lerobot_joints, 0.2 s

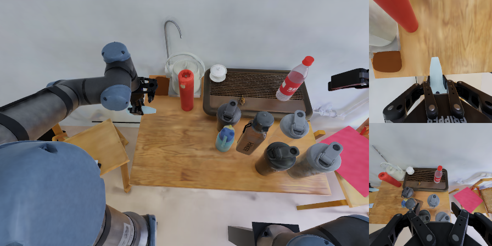R joints -71 -53 -112 -78 81 15, 370 -355 422, 47 0 -88, 3 -100 2, 87. L joints -82 -98 -117 -55 90 99, 492 236 97, 0 0 -100, -100 1 0, 37. Camera 81 -1 769, 46 6 -88, 5 -100 -4
{"right_j1.pos": -70.8, "right_j2.pos": -52.9, "right_j3.pos": -112.1, "right_j4.pos": -78.2, "right_j5.pos": 81.3, "right_j6.pos": 15.0, "right_grip.pos": 100, "left_j1.pos": -81.9, "left_j2.pos": -97.9, "left_j3.pos": -117.5, "left_j4.pos": -54.5, "left_j5.pos": 90.3, "left_j6.pos": 98.5, "left_grip.pos": 42}

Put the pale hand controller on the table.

{"right_j1.pos": -70.8, "right_j2.pos": -52.9, "right_j3.pos": -112.1, "right_j4.pos": -78.2, "right_j5.pos": 81.3, "right_j6.pos": 15.0, "right_grip.pos": 100, "left_j1.pos": -83.8, "left_j2.pos": -99.5, "left_j3.pos": -118.1, "left_j4.pos": -52.3, "left_j5.pos": 90.3, "left_j6.pos": 96.5, "left_grip.pos": 0}
